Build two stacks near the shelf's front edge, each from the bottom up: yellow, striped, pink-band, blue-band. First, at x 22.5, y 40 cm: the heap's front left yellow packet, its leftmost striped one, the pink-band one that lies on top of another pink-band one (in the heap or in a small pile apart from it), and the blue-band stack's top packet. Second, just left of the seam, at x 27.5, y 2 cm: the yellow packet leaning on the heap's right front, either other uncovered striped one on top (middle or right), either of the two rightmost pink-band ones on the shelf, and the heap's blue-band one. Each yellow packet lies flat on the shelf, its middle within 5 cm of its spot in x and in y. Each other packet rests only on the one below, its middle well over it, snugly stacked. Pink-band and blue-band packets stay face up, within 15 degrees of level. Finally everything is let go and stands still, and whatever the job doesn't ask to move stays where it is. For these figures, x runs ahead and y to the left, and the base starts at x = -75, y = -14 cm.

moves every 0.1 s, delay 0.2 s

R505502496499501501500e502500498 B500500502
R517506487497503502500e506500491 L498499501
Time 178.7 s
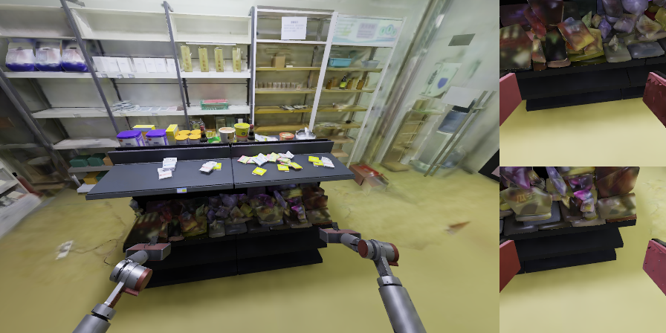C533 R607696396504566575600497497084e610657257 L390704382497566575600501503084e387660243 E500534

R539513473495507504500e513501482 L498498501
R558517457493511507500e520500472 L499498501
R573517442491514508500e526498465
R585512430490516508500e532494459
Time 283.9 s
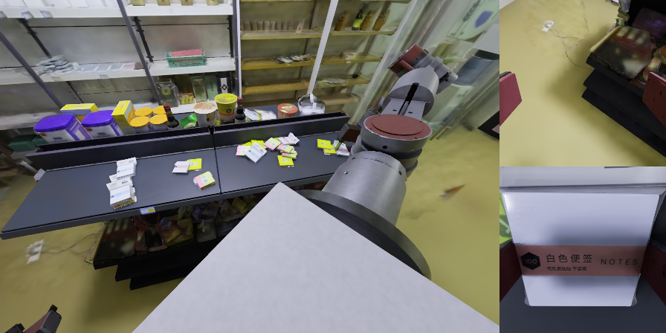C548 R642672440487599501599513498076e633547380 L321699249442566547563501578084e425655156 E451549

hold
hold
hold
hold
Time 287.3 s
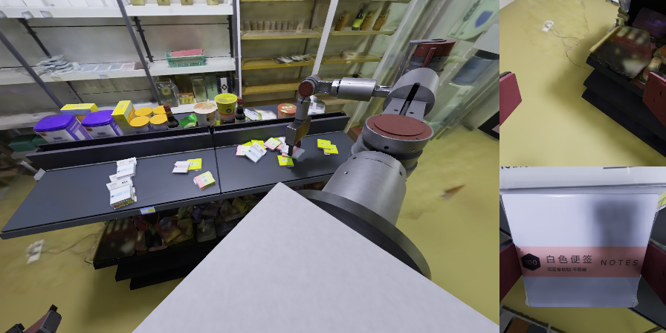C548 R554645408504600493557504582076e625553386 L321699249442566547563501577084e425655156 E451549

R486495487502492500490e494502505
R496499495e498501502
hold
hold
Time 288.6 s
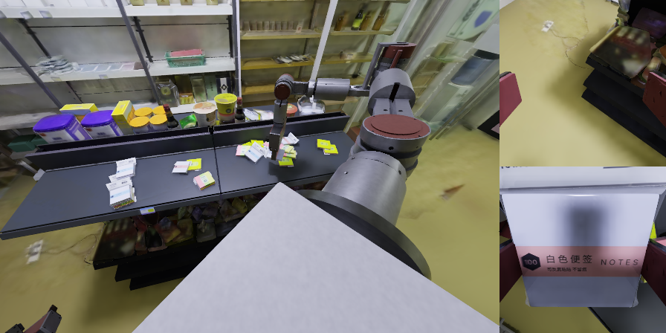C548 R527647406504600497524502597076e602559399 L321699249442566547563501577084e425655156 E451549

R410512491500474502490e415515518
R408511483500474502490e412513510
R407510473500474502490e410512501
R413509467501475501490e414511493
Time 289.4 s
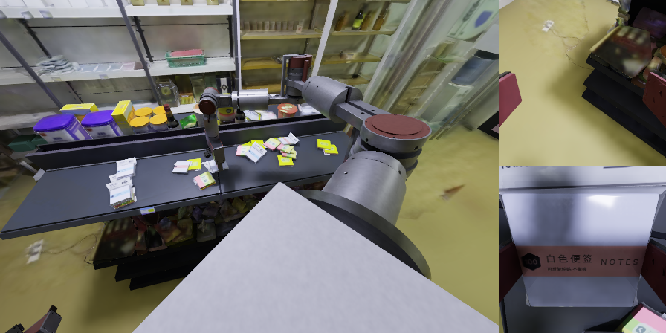C548 R457655390500600499453501588076e538569402 L321699249441566547563501578084e425655156 E451549

R477501482501493501490e478502490
R492500493e492501496
hold
hold
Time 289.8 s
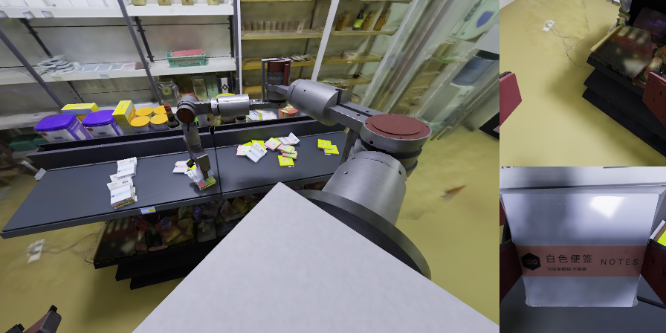C548 R446656382499600500443499582076e525570398 L321699249442566547563501578084e425655156 E451549

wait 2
R500506500
R500512500
R500514500
R501514500
R501514500
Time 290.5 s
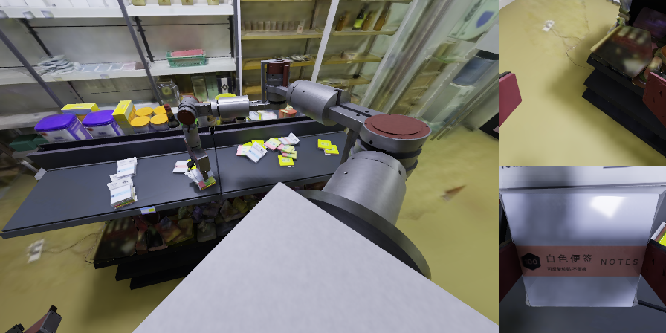C548 R445659383498600500443499582076e524571397 L321699249442566547563501578084e425655156 E451549

R501514500499500499490
R501514499
R500508499
R500505500
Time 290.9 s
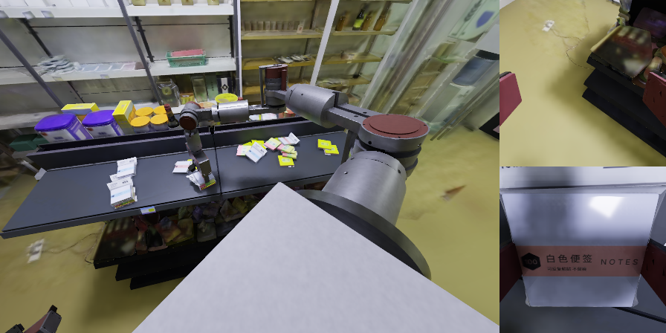C548 R446665383499600500443500582076e524574397 L321699249442566547563501578084e425655156 E451549

R500506500
R500504499500500500514
R500500500500500500509
hold
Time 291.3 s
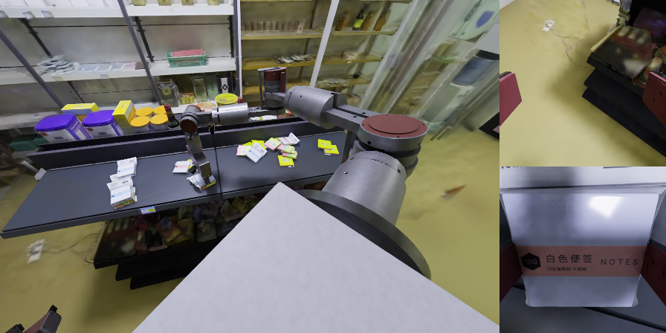C548 R446667383499600500443500582080e524576396 L321699249442566547563501578084e425655156 E451549

hold
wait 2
R500494500
R500488500
R500486500
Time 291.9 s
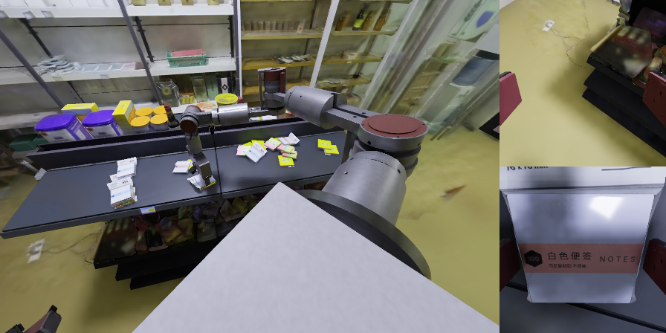C548 R446667382500600500443500582084e524575396 L321699249442566547563501578084e425655156 E451549

R500486500
R500491500
R500491500
R500488501
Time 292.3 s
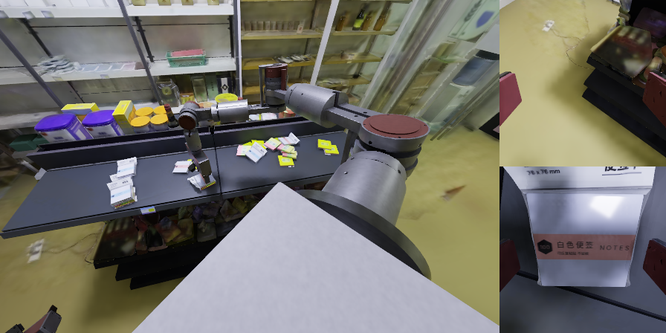C548 R446662382500600500442500582084e524572397 L321699249442566547563501578084e425655156 E451549

R500486501
R500486500
R500491500
R500497500
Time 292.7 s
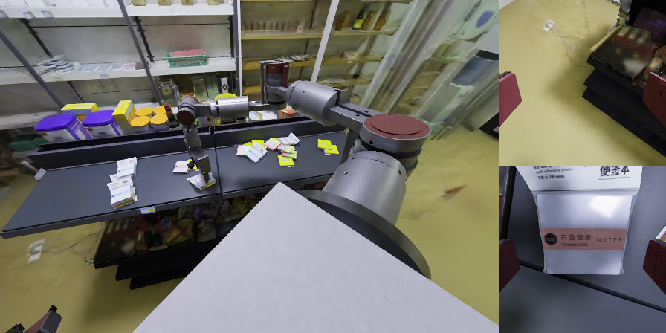C548 R446657382500600500442500582084e524571397 L321699249442566547563501578084e425655156 E451549

hold
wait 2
R504499507501499501500e507497503
R515498524502497502500e521491510
R529497545504495503500e538483516
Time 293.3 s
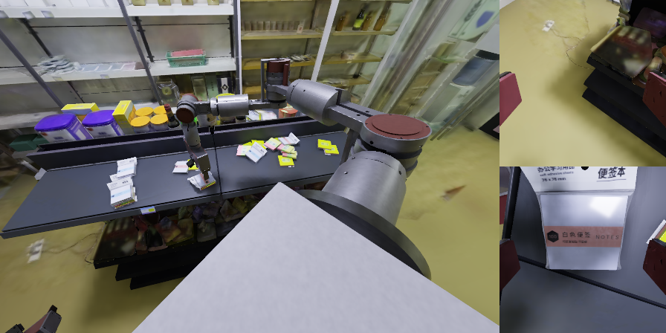C548 R446656383499600500442499581084e528568399 L321699249442566547563501578084e425655156 E451549

R545496560506493504500e555477519
R560494568507493504500e570473518
R571494566507493504500e580472513
R577495556506492504500e584474505
